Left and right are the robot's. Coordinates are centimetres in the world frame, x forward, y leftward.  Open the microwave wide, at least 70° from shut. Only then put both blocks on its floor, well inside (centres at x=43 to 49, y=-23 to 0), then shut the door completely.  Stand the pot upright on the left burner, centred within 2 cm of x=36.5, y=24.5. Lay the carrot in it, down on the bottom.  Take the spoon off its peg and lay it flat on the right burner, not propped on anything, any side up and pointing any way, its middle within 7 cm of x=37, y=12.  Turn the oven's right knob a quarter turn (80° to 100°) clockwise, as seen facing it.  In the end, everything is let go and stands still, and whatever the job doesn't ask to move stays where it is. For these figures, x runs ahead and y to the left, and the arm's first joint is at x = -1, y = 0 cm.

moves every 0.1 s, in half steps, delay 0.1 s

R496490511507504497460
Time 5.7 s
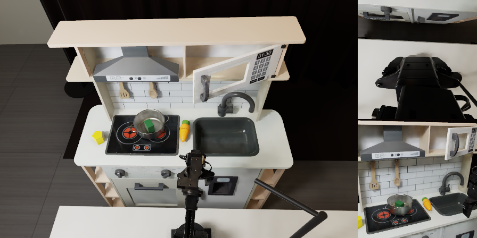C552 R504676329504599510400504498050

R494486522512510493460
R489474535523514488463
R487464545530516485483
R484462548530514485500
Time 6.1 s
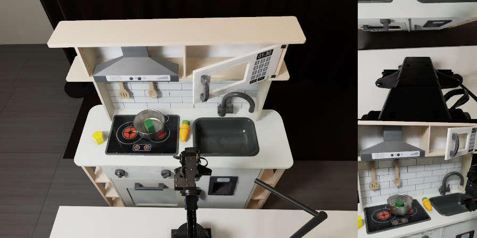C552 R503672333510597521401509509001

R483464551530514485500
R482464554530514483500
R479462553530514483500
R479464553530516483500
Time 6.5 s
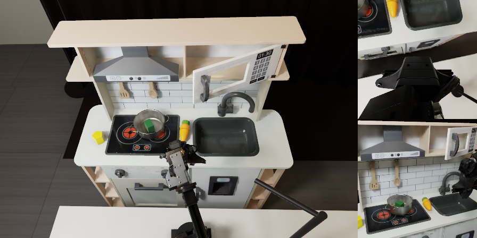C552 R501663342525588540405515526000

R477466553530516483500
R477464553530516483500
R477464553530516483500
R477466552528516484500
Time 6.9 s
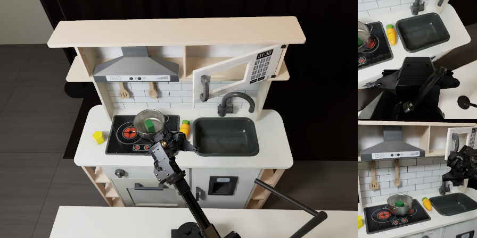C552 R498655351540574554411517543000

R477466552528516484500
R482466554529518481500
R486468554529520481500
R495468554529520481500
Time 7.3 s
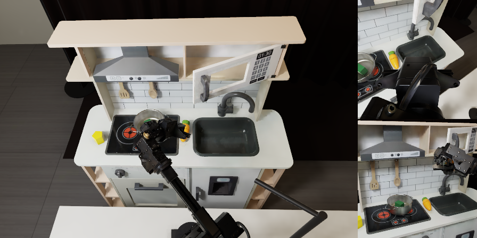C552 R496647360555556562420514558000

R501468556527522482500
R503468557530522483500
R502470560530520483500
R506472559527520482500
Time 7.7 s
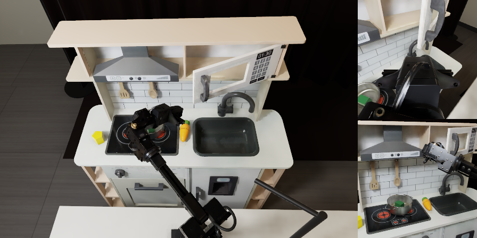C552 R495638369568536564430507571000

R509472557527522482500
R520480552520516485500
R531490547512512488500
R550496529506510493500
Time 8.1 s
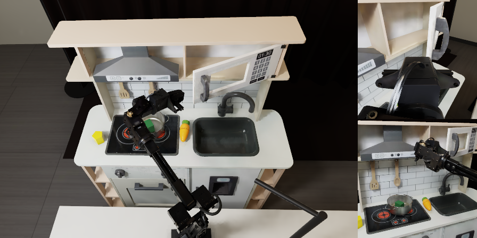C552 R497632378577518561438500579000

R558500514503510497500
R560504483501510497500
R557506456499510498500
R542500460500508500500
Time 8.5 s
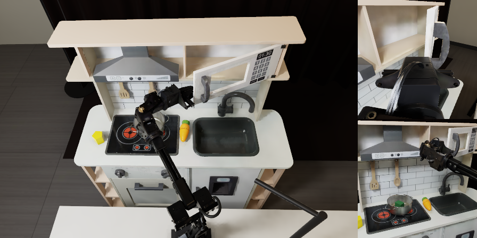C552 R506633379581515557442501582000

R541498454
R543504444
R546502434
R550498435
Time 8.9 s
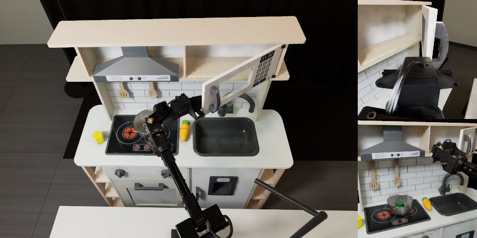C552 R513633369582515555444499583000

R554500439
R557500440
R560502441
R564504446
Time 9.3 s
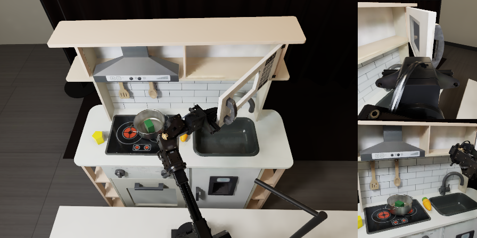C552 R522632358582514556444499583000

R566504445
R569504448500508500500
R573504451500508500500
R571504454498508501500
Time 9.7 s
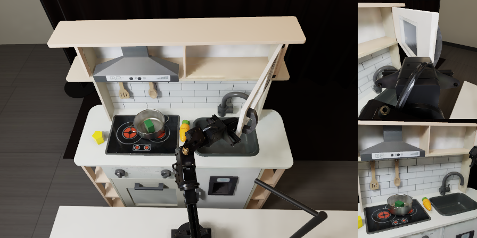C552 R533632350581514557442498582000

R548504466500510500500
R544504470500512500500
R541506480
R544506476497506499500
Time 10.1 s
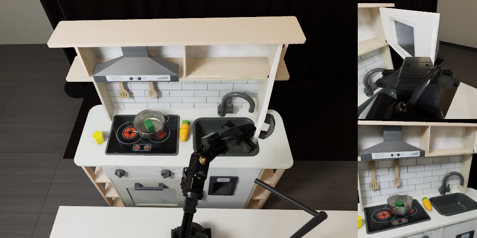C552 R541632345581514556443498582000

R522502486498504501500
R500498496497500503500
R493496503
R493496503
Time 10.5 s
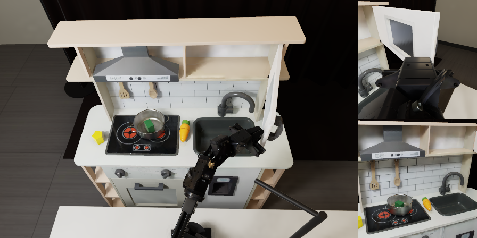C552 R545632344581515556443499582000

R491494504496498502500
R489494505
R492494506498498501500
R490496507496498502500
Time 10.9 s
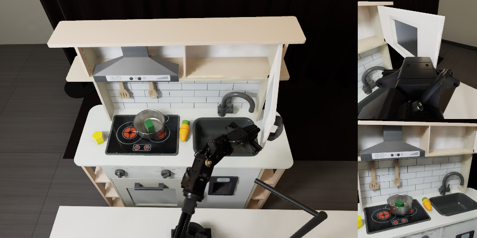C552 R542631344580517558441500581000

R495498504
R500500504
R504502500
R504502500
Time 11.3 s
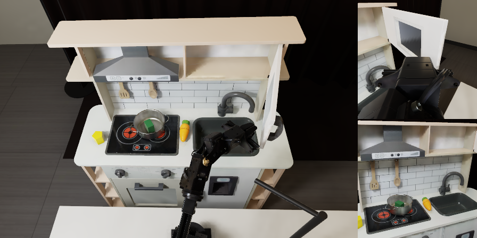C552 R540630345579517559440499580000

R506502498
R504502500
R505502502
R504502500
R506502499
R504502500
R504502500
R506502499
R506502499
R504502500
R504502500
R504502500
R506502498
R504502500
R504504500
R506502499
R506502499
R506502499
R504502500
R504502500
R506502499
R506502499
R483512512493500505530
R462524523489500509530
R444534537486494513521
